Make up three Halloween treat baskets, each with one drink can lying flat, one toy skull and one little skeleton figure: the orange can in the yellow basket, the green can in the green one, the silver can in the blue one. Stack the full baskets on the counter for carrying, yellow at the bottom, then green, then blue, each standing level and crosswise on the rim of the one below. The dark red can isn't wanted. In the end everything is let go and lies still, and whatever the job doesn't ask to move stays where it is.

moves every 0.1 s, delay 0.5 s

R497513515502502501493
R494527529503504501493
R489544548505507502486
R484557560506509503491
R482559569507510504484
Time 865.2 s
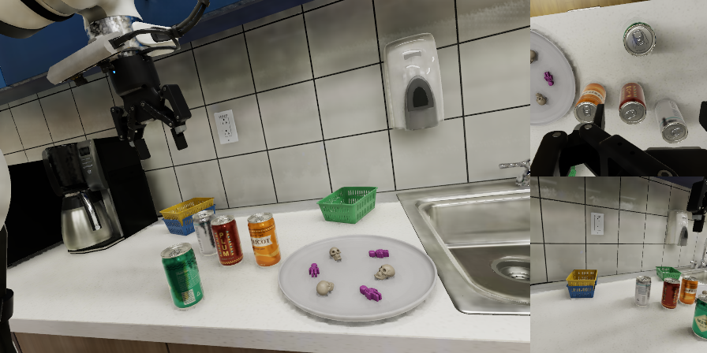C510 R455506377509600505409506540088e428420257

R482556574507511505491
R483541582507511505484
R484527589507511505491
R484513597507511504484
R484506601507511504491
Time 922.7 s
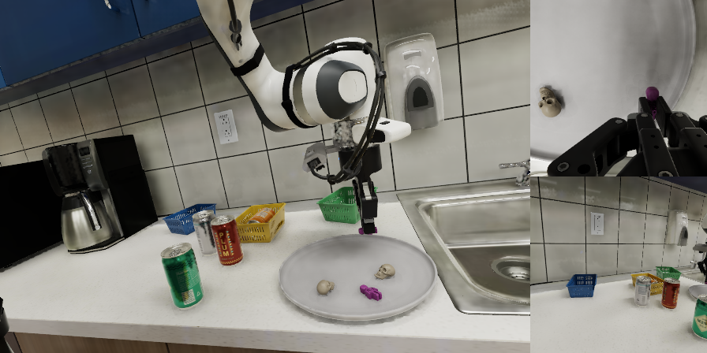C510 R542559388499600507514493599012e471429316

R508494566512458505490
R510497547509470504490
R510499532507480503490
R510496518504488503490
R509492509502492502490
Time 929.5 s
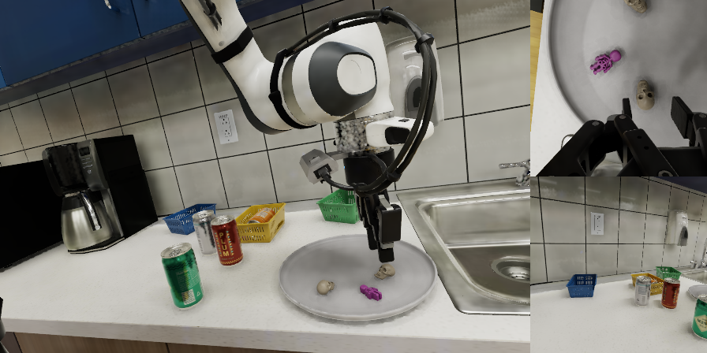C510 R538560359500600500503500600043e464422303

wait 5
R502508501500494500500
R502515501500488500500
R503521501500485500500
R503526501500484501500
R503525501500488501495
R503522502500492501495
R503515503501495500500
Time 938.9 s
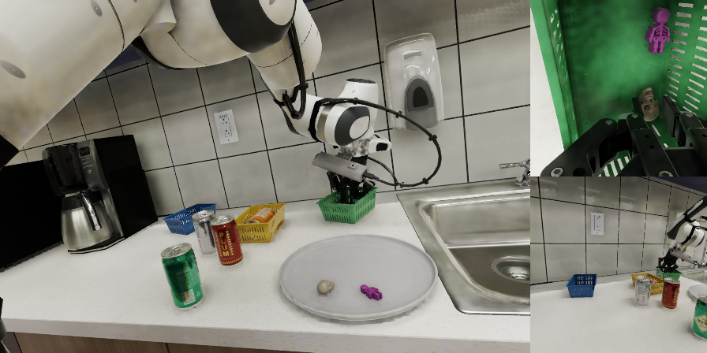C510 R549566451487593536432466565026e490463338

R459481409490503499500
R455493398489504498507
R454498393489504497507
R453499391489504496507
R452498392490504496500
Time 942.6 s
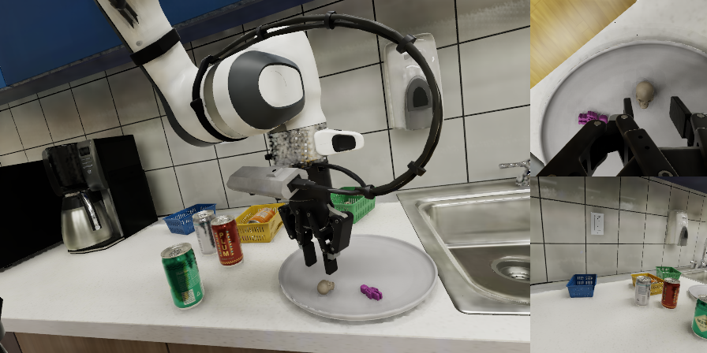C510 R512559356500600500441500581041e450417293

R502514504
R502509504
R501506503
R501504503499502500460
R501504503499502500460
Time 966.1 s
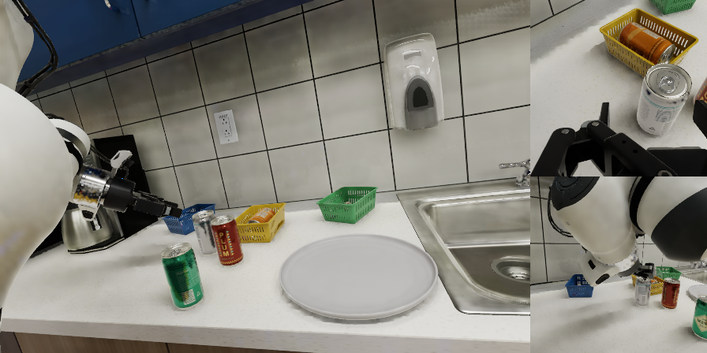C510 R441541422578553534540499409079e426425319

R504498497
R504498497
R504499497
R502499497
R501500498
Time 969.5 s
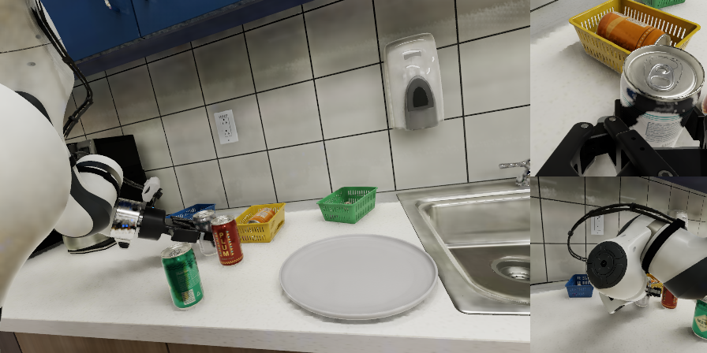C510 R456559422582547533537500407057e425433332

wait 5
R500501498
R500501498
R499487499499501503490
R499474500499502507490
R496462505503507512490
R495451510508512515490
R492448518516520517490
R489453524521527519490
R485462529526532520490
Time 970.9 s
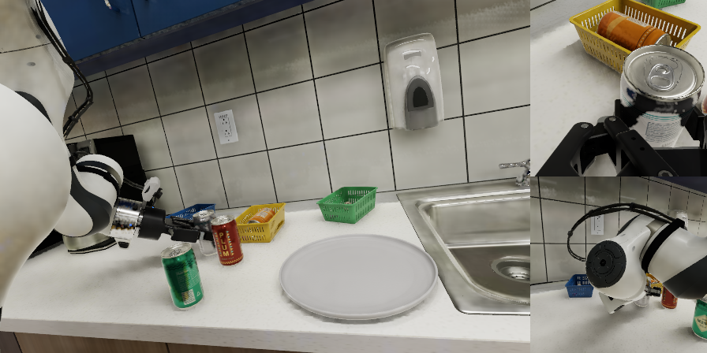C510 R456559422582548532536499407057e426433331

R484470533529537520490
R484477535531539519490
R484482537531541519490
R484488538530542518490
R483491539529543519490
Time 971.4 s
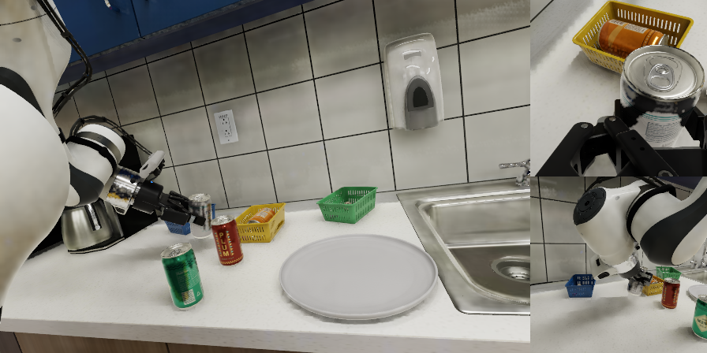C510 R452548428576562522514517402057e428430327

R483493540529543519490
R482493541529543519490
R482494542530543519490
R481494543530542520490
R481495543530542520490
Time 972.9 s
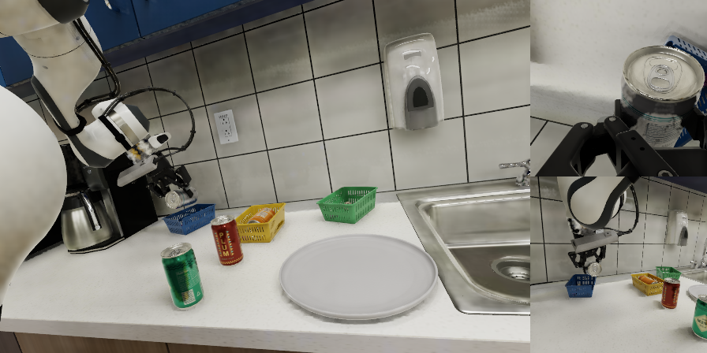C510 R427544470532591527408523532057e428443343

R501494505504505500490
R502490503503504500490
R503489503502503499490
R502490502502503499490
R502490501502503499490
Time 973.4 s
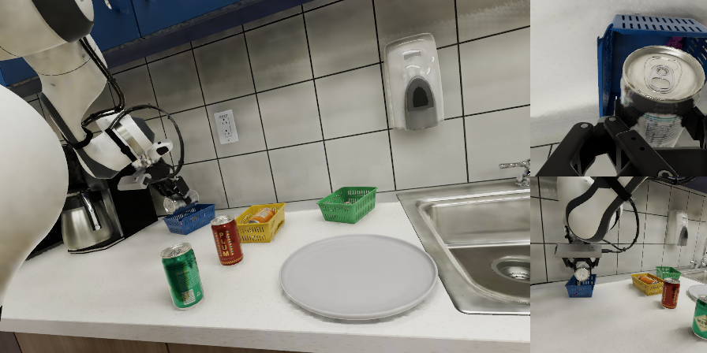C510 R424549478528589535419502558057e426448346

R501492500
R501494499
R501496498
R502497497
R502498497
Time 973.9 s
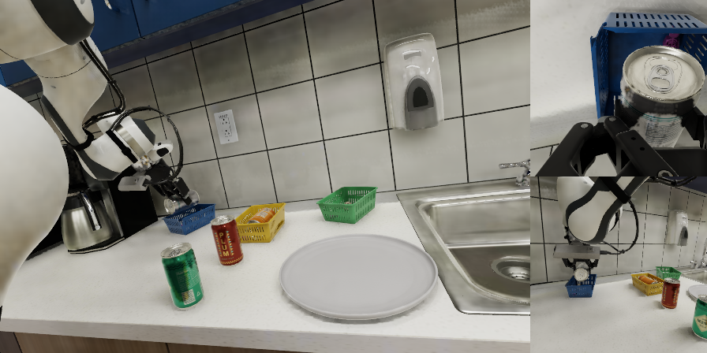C510 R424549479528589536420500560057e426449347

R502498497
R502498497
R501498497
R501499497
R500500498
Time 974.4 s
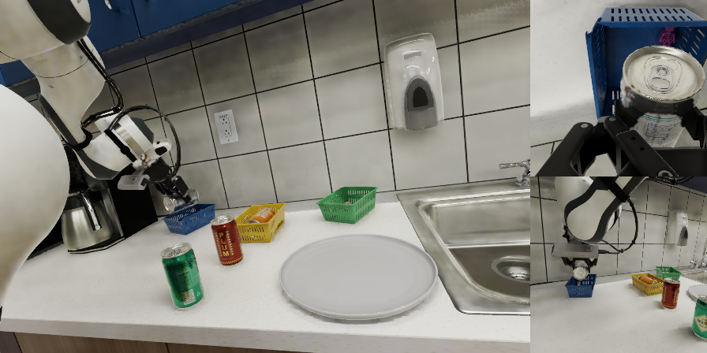C510 R423547480529588537421499562057e425448346

R500501498
R500501498
R500501498
R500501498
hold
hold
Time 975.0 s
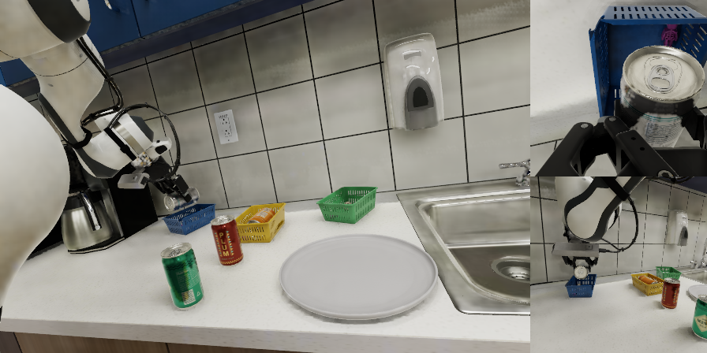C510 R424547479529588537422500562057e425448346

hold
hold
hold
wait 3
R503506505
R507511509500501500490
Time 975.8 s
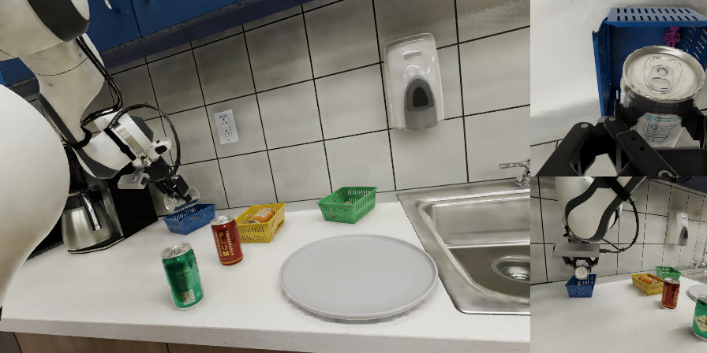C510 R424547479530588537422501562057e425448346

R509519512
R511526515
R509534516
R505537517501501501490
R502537517
R501535517
R500529517
R502525516
R502518516
R503512516
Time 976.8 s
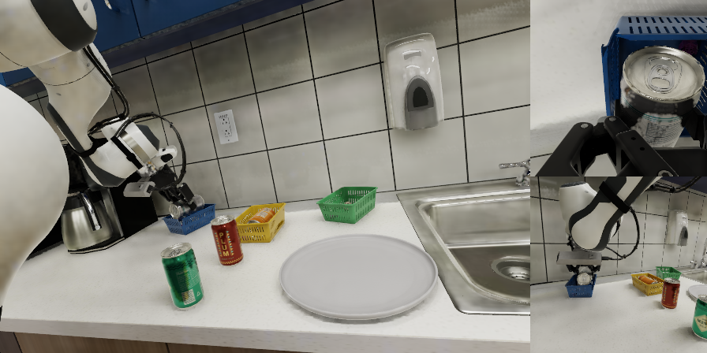C510 R427555478530589534422502563057e425451348

R503508515503500500490
R503505515503500500490
R503504514
R504505514
R504505514
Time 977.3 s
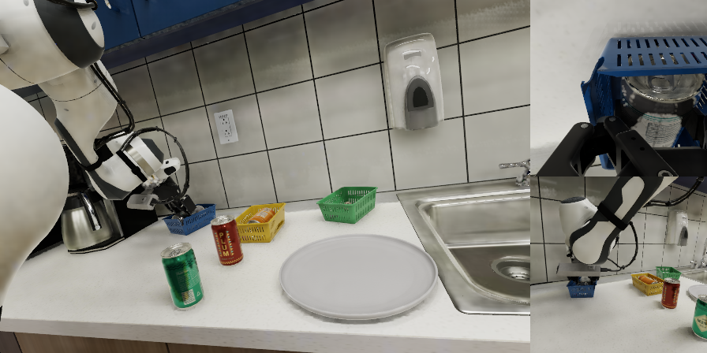C510 R426564479529589534422502563057e425456351

R504505512
R502505509
R501503506
R500502502
hold
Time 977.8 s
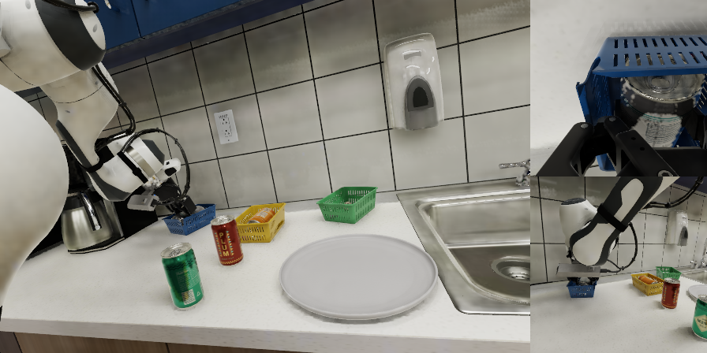C510 R426564480529589535422501563057e425457352

R500502498
R500502497
R500502497
R500501497
R500501497
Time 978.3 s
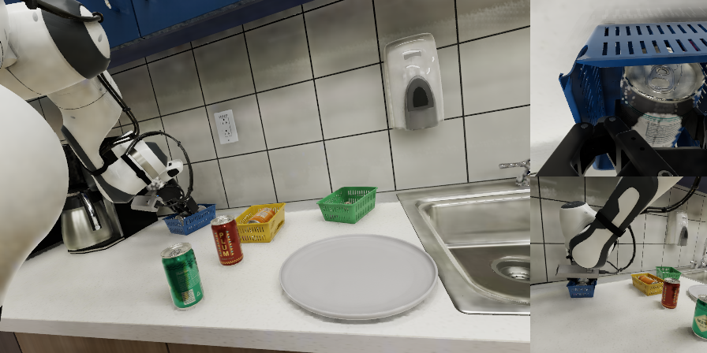C510 R427565483529588537422500563057e425459353

R500501497
R500501497
R500501497
R500501497499500500514
R500501497499500500508
R500501497499500500508
R499502497
R500500500500500500500
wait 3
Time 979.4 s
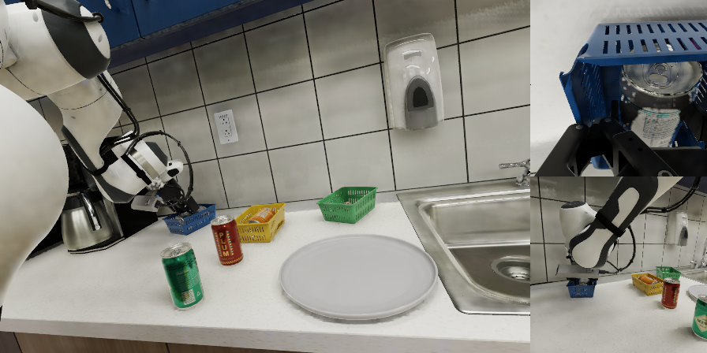C510 R427565483529588537422500563064e425459353

R500492500
R500483500
R500468500
R500453499
R503443489498501503500
R505440479495502506500
R510450456491505514500
R514462437488507521500
R519475418485509528500
R521483405484510531500
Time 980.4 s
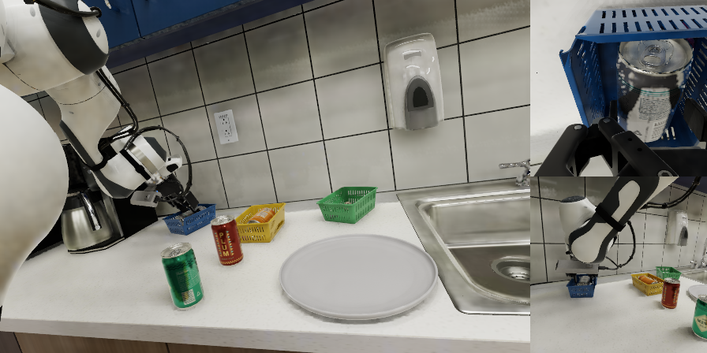C510 R428559484530588538423499564065e426456352

R521486398483510533505
R519487395484510533505
R517486395485510533505
R516485397486511533500
R515484399486511533500
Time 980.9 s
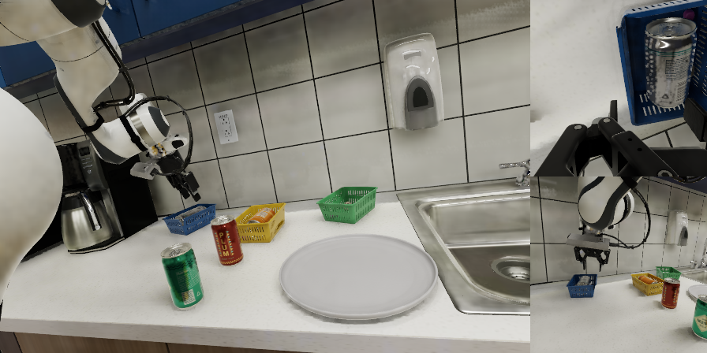C510 R434546472515595526432491573065e434443343

R515484402487511533500
R515484406488512533500
R515484409488513533500
R516484411489513533505
R517483413489514533505
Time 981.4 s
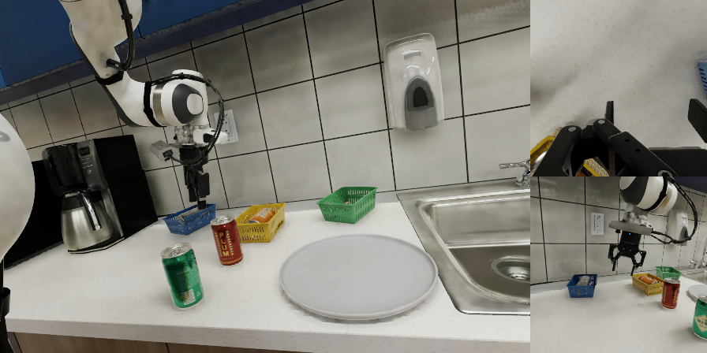C510 R445545437477597505453484587072e447429327

R516484417490514533506
R515484421490515532500
R511489435493513528500
R507494448495512524500
R500499470498508517500
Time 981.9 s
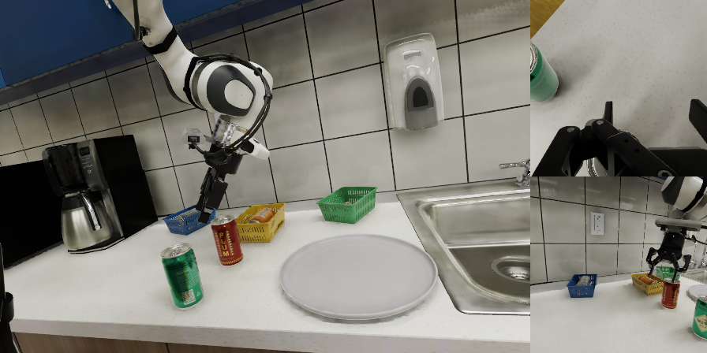C510 R455543402440580493476490596075e454423315

R495503486500505512500
R493501499502502507500
R493497506503501504500
R495494508504501503500
R496492508504501503500
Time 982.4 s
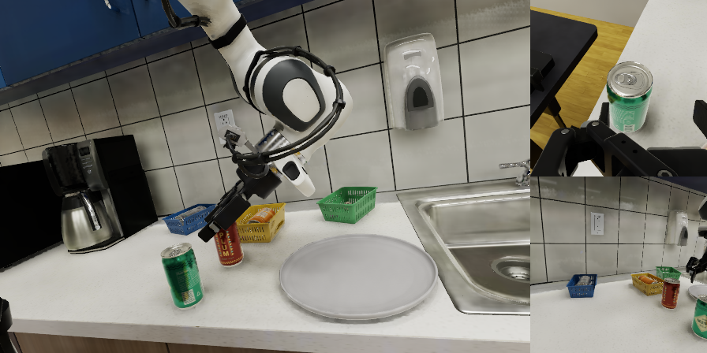C510 R463541373416554495494501600079e462423310

R496492508504501503500
R496492508504501503500
R497493507504501502500
R499495505
R500496503
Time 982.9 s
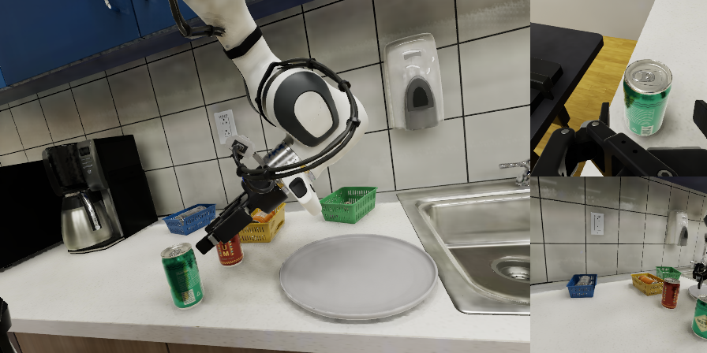C510 R463544369413548495497504600079e464425312

R500497501
hold
hold
hold
hold
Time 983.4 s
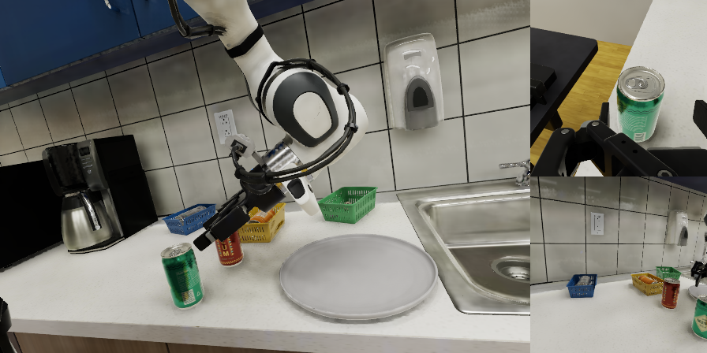C510 R462542371411546498498500600079e464425311

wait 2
R496510498
R493519497
R488530496
R485540496
R481543497
R478543498
R477537499499500499495
R478531499499499498495
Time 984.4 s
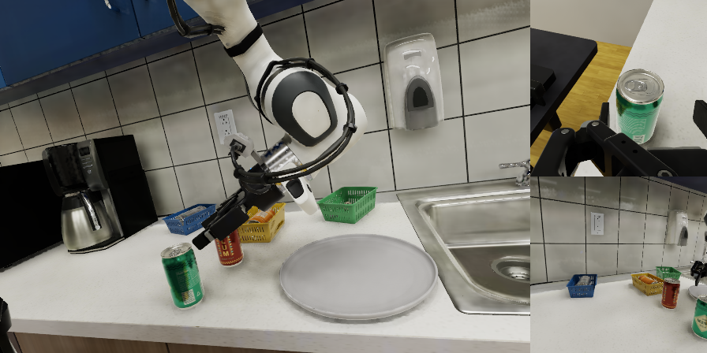C510 R461542371411546498498500600079e464425312

R483524500500500498495
R487519500
R492515500
R496513499
R498512500
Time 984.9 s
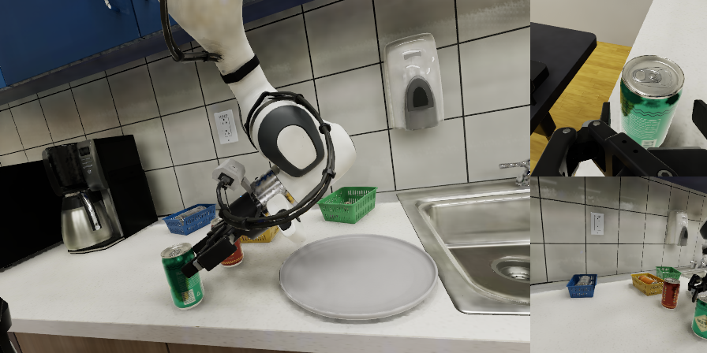C510 R453553369411545498498500600076e466427316

R499511500
R499511500
R499511500
R499511500500500498460
R499509500500499498460
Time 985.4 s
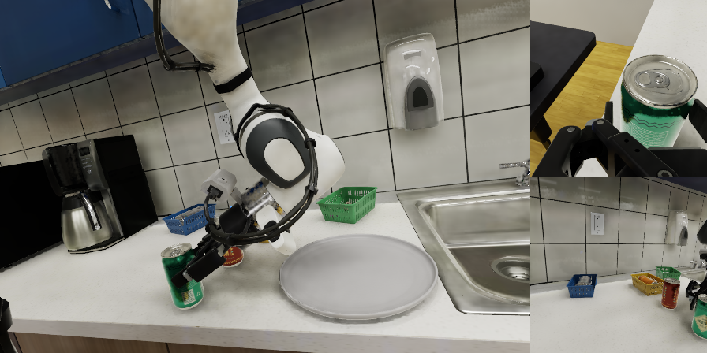C510 R449556369411545498498500600073e465427317

R499507500500499499460
R500504500500500500460
R501503500500500500460
R501503500500500500460
R501503500500500500460
R501503500
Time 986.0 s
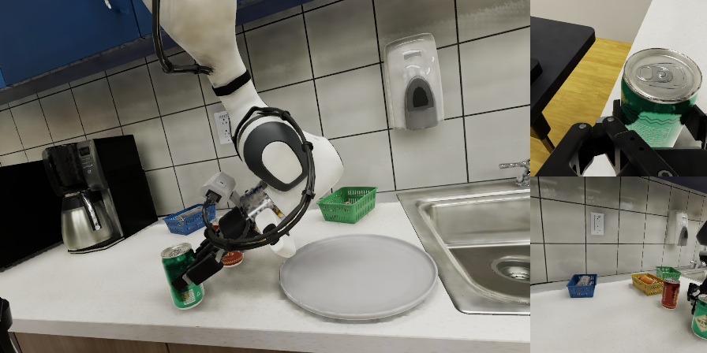C510 R449558369412547498498500600058e465428318

R501503500
R501503500
R501503500
R501503500
R501503500
R501503500
R501503500
R501503500
R501503500
R503489500500500496490
R505476501500499492490
R518464505502497486490
R530452506504496480490
R550448509506493475490
R566449513508491472490
R578456517509490470490
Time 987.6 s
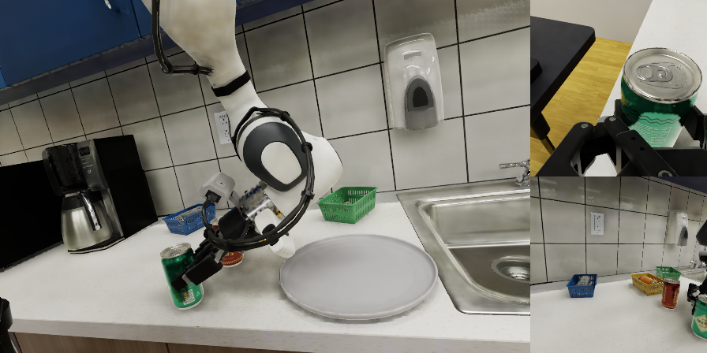C510 R449558369412547498498500600057e465428318

R583464520509489470490
R583472526509489470490
R582478531510488471490
R580483538510487471490
R579486543510486471490
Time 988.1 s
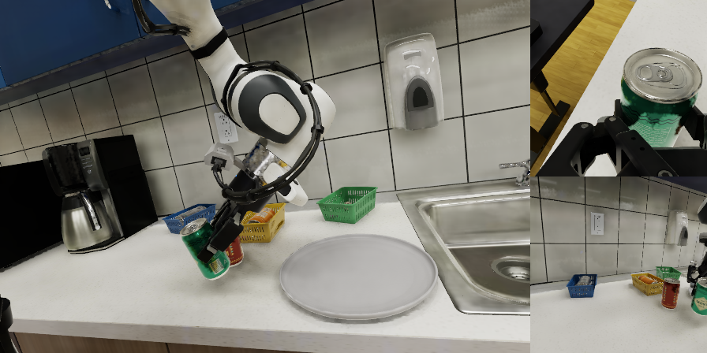C510 R464549375427568498488491599057e458422308

R579490547510486471490
R579492550510485471490
R577494554510485471490
R576494557510486470490
R571494563510486470490
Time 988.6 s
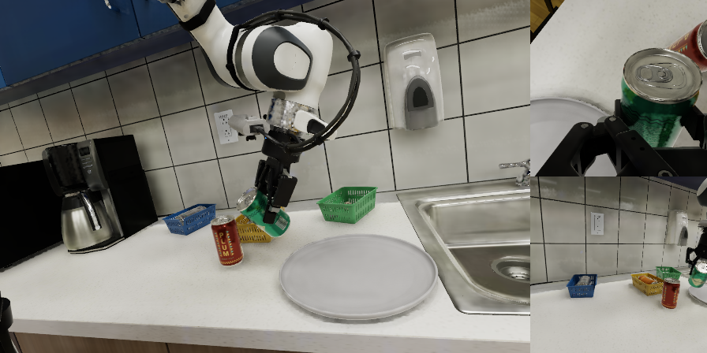C510 R494543388459591502470484594057e457420306

R567494568510486470490
R563495571510486471490
R562496572510487471490
R555499562509489475490
R549501553507491479490
